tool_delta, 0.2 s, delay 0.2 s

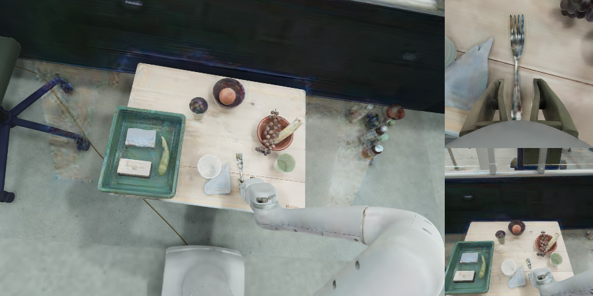R 223 1017 164, -5 90 42, 99 0 14, 41. Camera 1054, 12 95 28, 99 -13 0

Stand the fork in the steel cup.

R497499510500500500495
